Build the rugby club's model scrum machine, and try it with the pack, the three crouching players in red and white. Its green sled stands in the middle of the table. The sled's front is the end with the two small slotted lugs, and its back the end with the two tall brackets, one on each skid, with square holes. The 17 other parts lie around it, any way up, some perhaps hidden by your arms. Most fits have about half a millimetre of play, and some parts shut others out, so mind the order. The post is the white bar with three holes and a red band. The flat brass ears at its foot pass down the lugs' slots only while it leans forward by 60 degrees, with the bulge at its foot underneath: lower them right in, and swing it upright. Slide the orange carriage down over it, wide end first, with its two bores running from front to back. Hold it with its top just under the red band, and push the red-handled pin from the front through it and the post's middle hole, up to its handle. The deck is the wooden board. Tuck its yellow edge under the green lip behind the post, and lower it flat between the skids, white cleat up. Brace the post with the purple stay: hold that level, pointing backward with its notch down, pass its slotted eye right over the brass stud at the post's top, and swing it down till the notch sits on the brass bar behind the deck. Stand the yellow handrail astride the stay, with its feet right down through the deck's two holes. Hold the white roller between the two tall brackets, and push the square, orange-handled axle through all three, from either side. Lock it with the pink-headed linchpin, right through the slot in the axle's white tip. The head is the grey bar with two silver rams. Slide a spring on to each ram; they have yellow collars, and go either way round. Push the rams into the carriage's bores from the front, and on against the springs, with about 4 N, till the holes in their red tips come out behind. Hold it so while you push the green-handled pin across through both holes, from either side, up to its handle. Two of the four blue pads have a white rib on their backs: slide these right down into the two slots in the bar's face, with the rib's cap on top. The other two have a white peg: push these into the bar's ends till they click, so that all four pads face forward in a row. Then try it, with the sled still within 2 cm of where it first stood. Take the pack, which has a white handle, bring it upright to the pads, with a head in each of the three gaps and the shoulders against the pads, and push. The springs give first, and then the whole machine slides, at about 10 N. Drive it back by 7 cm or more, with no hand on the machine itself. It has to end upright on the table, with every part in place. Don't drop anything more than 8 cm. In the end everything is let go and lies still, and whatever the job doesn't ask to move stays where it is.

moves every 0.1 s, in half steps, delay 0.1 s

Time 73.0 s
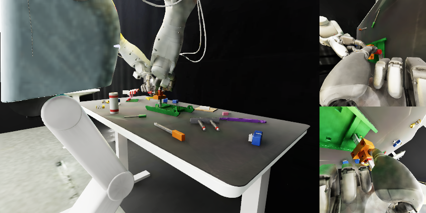C511 R499528484470588537426502433026e514431391 L482527499481541411536587533011e419439503

L506500493
L505500495502500500492
L505500495
L505500495
L506500493
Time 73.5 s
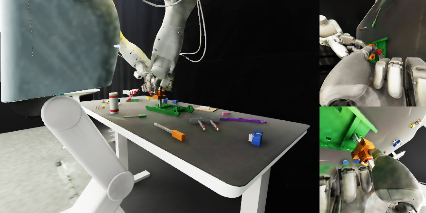C511 R499528484470588537426502433026e514431391 L484527497481542411536587534011e420438503

L506500493
L505500495
L505500495e509490494
L503500495502498500492e509490494
hold
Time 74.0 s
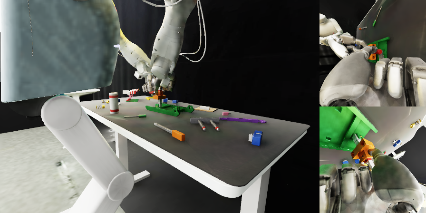C511 R499528484470588537426502433026e514431391 L485527496482543411536587534011e422438502

hold
hold
hold
L500502500498502498492
hold
hold
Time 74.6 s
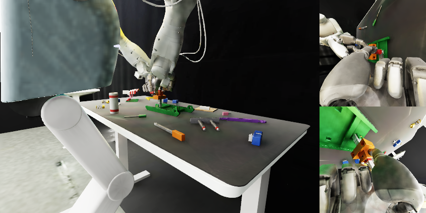C511 R499528484470588537426502433026e514431391 L485527496482543411537587534011e422437502

hold
hold
hold
hold
L502500498
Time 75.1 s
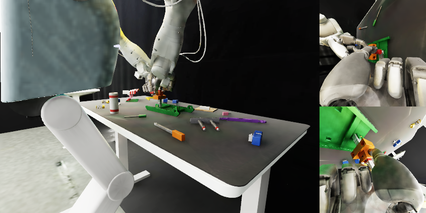C511 R499528484470588537426502433026e514431391 L485527496482543411537587534011e422437502

L505500495
L506500493
L505500495
L508498493
L508500493
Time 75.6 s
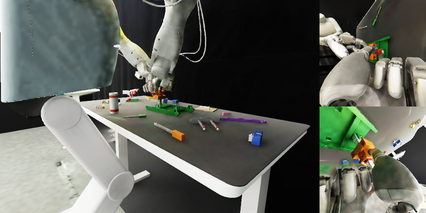C511 R499528484470588537426502433026e514431391 L486527495482543412537586535011e422438501

L509500494500498500492
L508500493
L507502495
L509502496
L500500500
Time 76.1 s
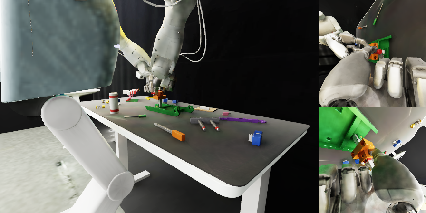C511 R499528484470588536426502433026e514431391 L488527494482543412536587535011e423438501

L500500500
hold
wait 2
L502500498502500502492
L500498498
hold
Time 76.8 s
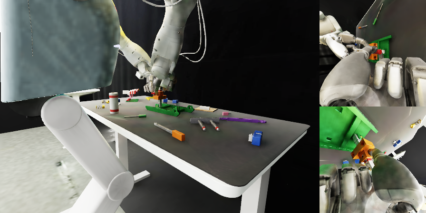C511 R499528484470588536426502433026e514431391 L487527494482543412535587535011e423438500

hold
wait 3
L502498500502500502492
hold
hold
hold
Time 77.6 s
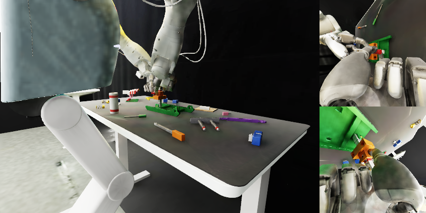C511 R499528484470588536426502433026e514431391 L487527494481544412534587536011e424437500

hold
L502500498
L503500496
L505498495
L500500500
hold
L500498500
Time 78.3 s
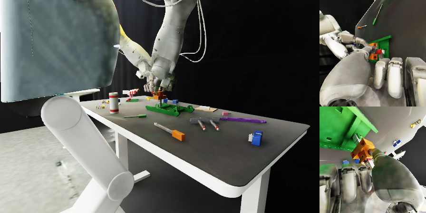C511 R499528484470588537426502433026e514431391 L488527494481544412534587536011e424437500

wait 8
L500500502
L499500504
hold
hold
hold
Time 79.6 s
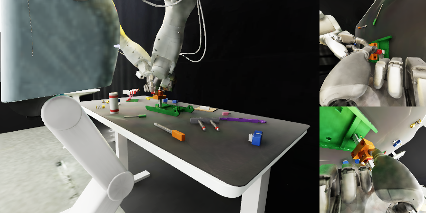C511 R499528484470588537426502433025e514431391 L487527494481544412534587536011e424437500

hold
L500500500
L502500498
hold
L503500496
L505498495
L506498493
L505498495
L500500500
hold
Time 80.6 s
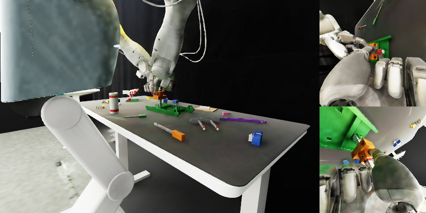C511 R499528484470588537426502433026e514431391 L488527494481544413534587537011e424437500

hold
hold
hold
R500500502500502500516
R500500500500502500516
R500500500500500500513
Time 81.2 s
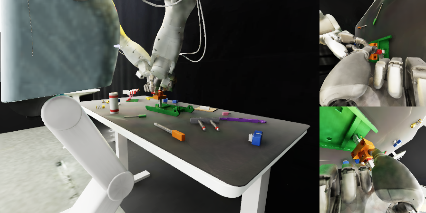C511 R499528484470588537426502433030e514431391 L488527494481544412534587536011e424437500

hold
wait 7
R502498498
R503494496
R503494496
R503494496
